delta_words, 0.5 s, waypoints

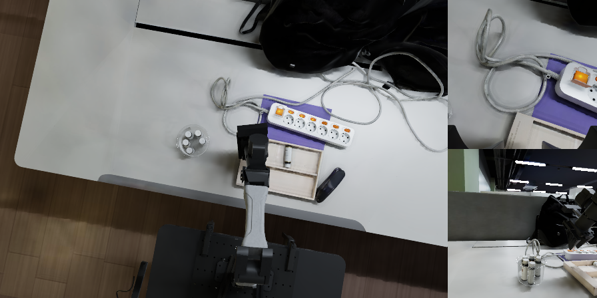R 79 1391 114, -5 78 63, 99 -2 10, 46. Camera 1508, -1 100 7, 100 1 0

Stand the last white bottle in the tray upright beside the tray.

R right 131 down 25 near 97 tipaway 6 cw 16 tipright 1 close 1
